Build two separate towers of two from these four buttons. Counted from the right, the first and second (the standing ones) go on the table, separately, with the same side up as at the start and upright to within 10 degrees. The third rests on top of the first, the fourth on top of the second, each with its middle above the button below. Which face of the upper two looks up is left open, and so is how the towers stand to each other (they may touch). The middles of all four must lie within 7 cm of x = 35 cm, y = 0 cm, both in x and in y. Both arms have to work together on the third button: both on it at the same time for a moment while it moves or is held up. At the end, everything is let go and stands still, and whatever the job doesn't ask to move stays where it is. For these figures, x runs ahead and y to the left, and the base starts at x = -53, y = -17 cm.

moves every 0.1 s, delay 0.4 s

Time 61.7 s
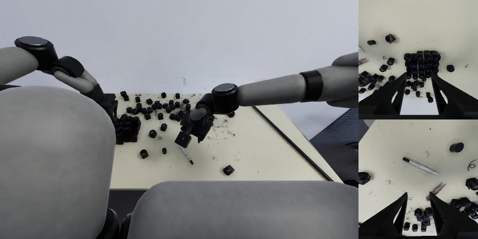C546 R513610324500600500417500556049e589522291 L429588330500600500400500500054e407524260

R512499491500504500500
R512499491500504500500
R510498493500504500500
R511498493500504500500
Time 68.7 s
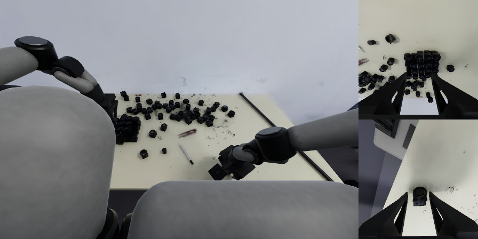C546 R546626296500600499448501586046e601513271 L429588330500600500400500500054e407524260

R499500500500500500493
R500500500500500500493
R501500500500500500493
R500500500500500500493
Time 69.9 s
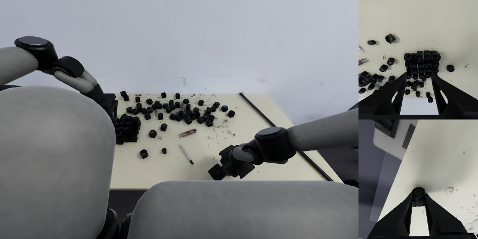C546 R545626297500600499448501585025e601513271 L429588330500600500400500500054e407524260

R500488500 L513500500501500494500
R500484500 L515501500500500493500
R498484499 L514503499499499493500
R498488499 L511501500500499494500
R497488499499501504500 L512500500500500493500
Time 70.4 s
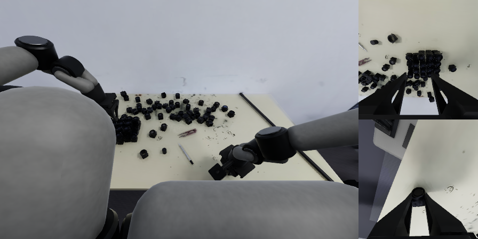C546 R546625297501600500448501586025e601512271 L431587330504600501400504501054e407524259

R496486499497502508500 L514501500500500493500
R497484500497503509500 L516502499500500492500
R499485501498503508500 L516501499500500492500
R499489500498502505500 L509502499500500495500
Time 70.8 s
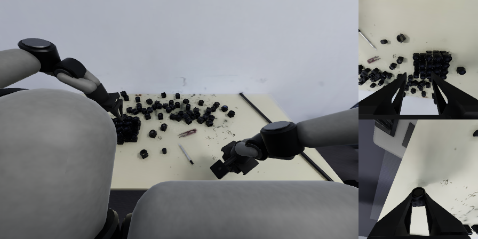C546 R546620297500600501448500585025e601509266 L436588330513599500401513500054e407525259

R497489502498502506500 L510502500500500495500
R495487502498502508500 L513501500500499494500
R497486503498503508500 L515501500500499492500
R497486504497503508500 L515501499499500492500
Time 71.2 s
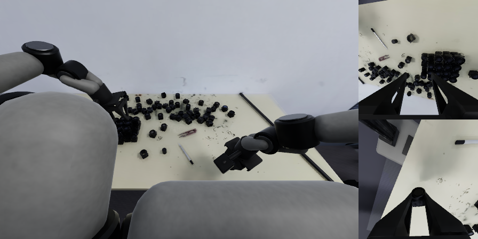C546 R545615298490599497451497587025e604507258 L442588330523597500403523501054e407526259

R498490504498502506500 L509502500499500495500
R497491504498502506500 L511501500500500494500
R494489504497502508500 L515501500500500492500
R494487505498502509500 L516502499500500492500
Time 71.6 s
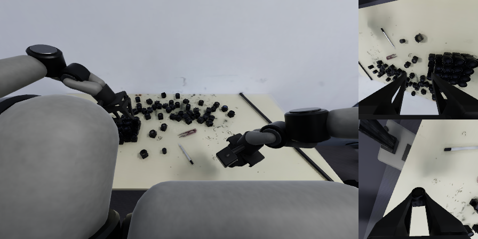C546 R543610298479598495454495589025e606506253 L447588330532595501405532500054e406527259

R495489504497503508500e499496496 L515502500500500493500
R497492502497502506500e497496499 L511502499500500495500
R495491506499501506500 L511501500500499494500
R491490505498501508500 L514500500500500493500
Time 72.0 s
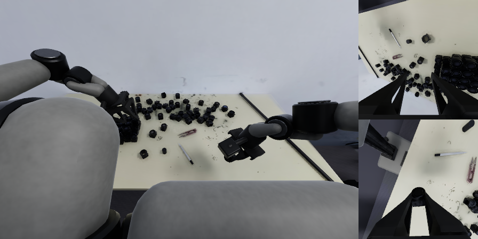C546 R541605301469595493457492590025e606505251 L452588330541591500409541500054e406529260

R491489507498502508500 L515502500500500493500
R492489507497503508500 L516501500500500492500
R494493504498502506500 L512501499500500494500
R495494504498502507500 L511502500500500494500
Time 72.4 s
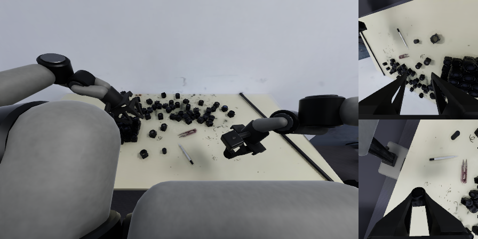C546 R539601302460591491460491591025e606505249 L457588330549587500413549500054e406531260

R492492506497502509500 L514501501500500493500
R492491508497502509500 L516501500500500492500e501505502
R491491507497502508500 L517501500500500492500e501504502
R493494504498501506500 L512500499500500495500
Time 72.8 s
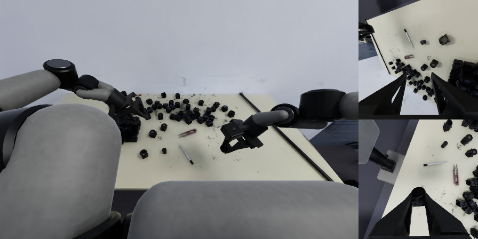C546 R536598305451587490464490593025e606505250 L463588330557582500418557500054e405534260

R493493505498501506500 L513497501501500494500
R491492506497502508500 L514498500500500493500
R490490507497502509500 L516500500500500492500
R490491506497502509500 L517499500500500492500
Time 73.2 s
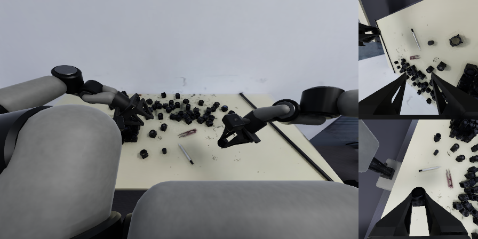C546 R534594308442581490468489594025e607506252 L468589330565576500424565500054e406536261

R493494504498501506500 L512500500500500494500
R493494505498501506500 L511498500500500494500
R491491507498502508500 L513496500500500493500
R490490508498502509500 L516495500500500492500
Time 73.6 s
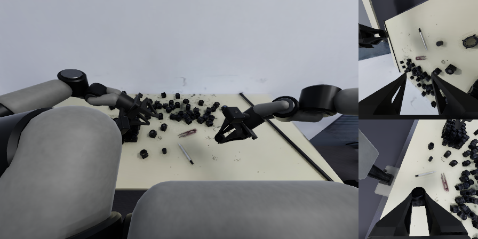C546 R531591311433574490473489596025e607507254 L473588330572569500431572500054e406539261

R490491507497502510500 L516494500500500491500
R492494505498501507500 L512495500501500494500
R491493506497502510500 L512494500501500490500
R489488509496504516500 L515490501500500485500
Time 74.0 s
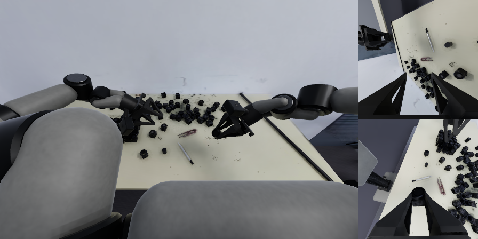C546 R528588314426567490476489596025e608509256 L478587330578563500437578500054e406542261

R488487512495505518500 L518491499499500483500
R487487512494505518500 L519489499499500483500
R485485513495505518500 L519488500500500483500
R485485513495505518500 L521486500500500483500
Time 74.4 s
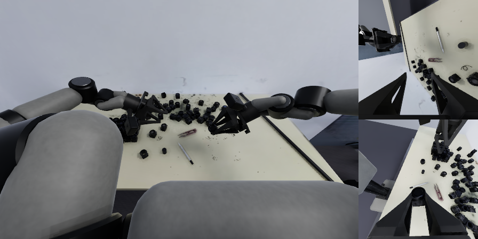C546 R524584316417555490481489598025e608511258 L484583330585552501448585501054e406547262

R485485513495505518500 L522485500500500483500
R485485514495505518500 L522484500500500483500
R486486513494505518500 L520486500500499483500
R487486513494505519500 L519487499500499483500
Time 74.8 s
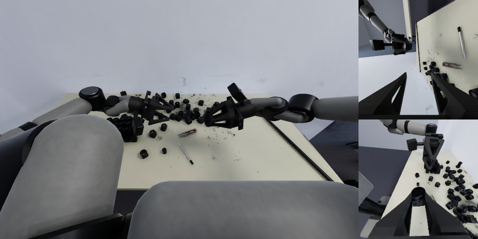C546 R519578322406532493490493599025e609517263 L491579330595530500470595500054e408557262

R489489510497503511500 L515490499500500489500
R491493508499501504500 L512492500500500496500
R496494506 L507495501
R498497503 L503497500
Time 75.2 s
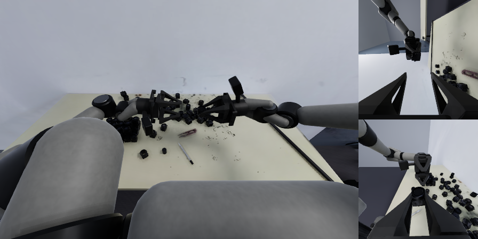C546 R514572327400507498498499600025e609524268 L499573330600507500493600500054e412567263

L501498500
hold
hold
hold
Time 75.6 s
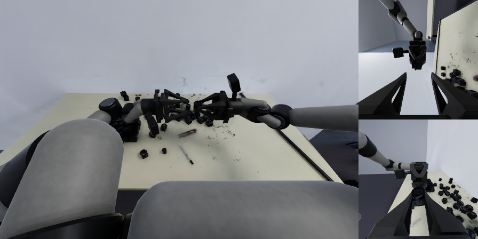C546 R511569329400500499499500600025e608527271 L503570330600500501500600500054e414571263

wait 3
L504499499501500500495
L508499499501500500495
L510500498
L507501499
L506500499
L506501500
L507501499
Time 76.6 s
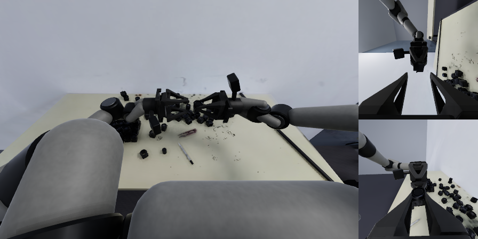C546 R511569330400500500500500600025e608527271 L505569330600500501500600500049e414571263

L506501500
L504500500
L504500500
L505501500
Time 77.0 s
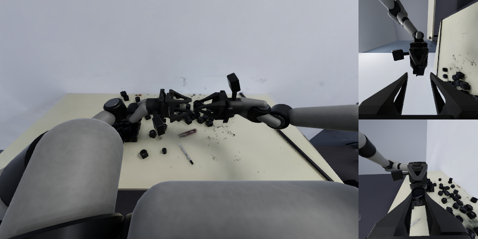C546 R511569330400500500500500600025e608527271 L507569329600500501500600500049e415572263

L505501499
L505501500
L505500500
L505501500
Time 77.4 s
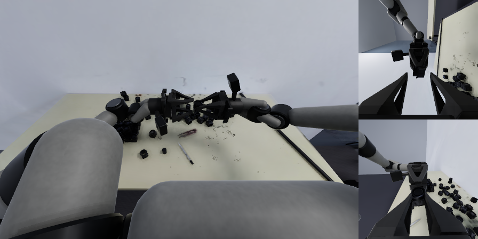C546 R511569330400500500500500600025e608527271 L509569329600500501500600500049e416573264

L505501500
L506501500
L506500500
L505500500
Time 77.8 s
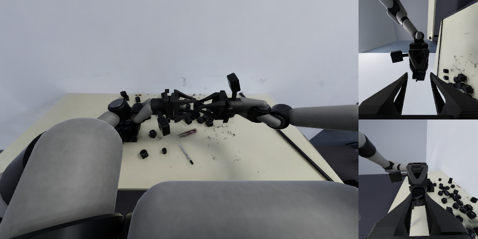C546 R511569330400500500500500600025e608527271 L511569329600500501500600500049e416574264

L503500500
L502501500500500501495
L501501501500500501495
L500501500501500500493
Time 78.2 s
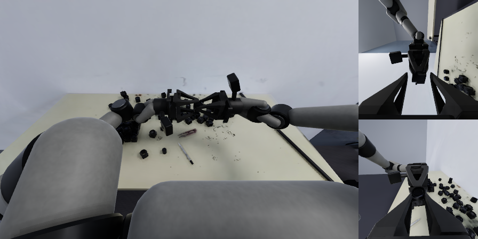C546 R511569330400500500500500600025e608527271 L513569329600500501500600500049e417575265

L500501501501500500493
L500501500500500500493
L499501500500500500493
L499500500500500500493
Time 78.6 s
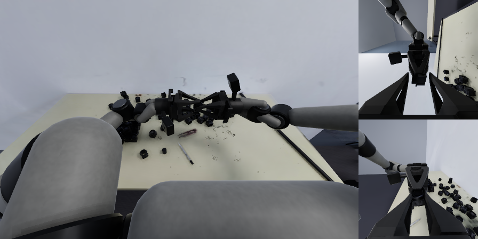C546 R511569330400500500500500600025e608527271 L514569329600500501500600500043e417575265

L500500501500500500493
L500500500500500500493
L499501500500500500493
L500501500500500500495
